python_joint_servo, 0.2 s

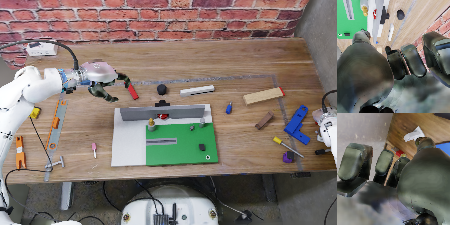R joints -71 -56 18 -97 -62 5 44, 460 -637 84, -8 -22 -97, -95 31 1, 33, tips 42 -140 240, 42 -183 241, 32 -140 150, 53 -143 142, 67 -149 120. L joints 20 66 27 -99 2 -32 -43, 535 167 310, -8 -38 -92, 80 -57 17, 45, tips -9 140 240, -10 197 238, 4 149 142, 22 153 132, 41 162 118. Camera 0 22 1123, 48 -2 -88, -5 -100 0
right.servo_j([-1.240, -0.975, 0.317, -1.688, -1.086, 0.092, 0.762])
right.gripper.move(0.033)
right.move_thumb(0.042, -0.140, 0.240)
right.move_index(0.042, -0.183, 0.241)
right.move_middle(0.032, -0.140, 0.150)
right.move_ring(0.053, -0.143, 0.142)
right.move_little(0.067, -0.149, 0.120)
left.servo_j([0.341, 1.146, 0.477, -1.730, 0.032, -0.556, -0.754])
left.gripper.move(0.045)
left.move_thumb(-0.009, 0.140, 0.240)
left.move_index(-0.010, 0.197, 0.238)
left.move_middle(0.004, 0.149, 0.142)
left.move_ring(0.022, 0.153, 0.132)
left.move_little(0.041, 0.162, 0.118)

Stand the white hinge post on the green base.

right.servo_j([-1.220, -0.975, 0.292, -1.665, -1.101, 0.081, 0.762])
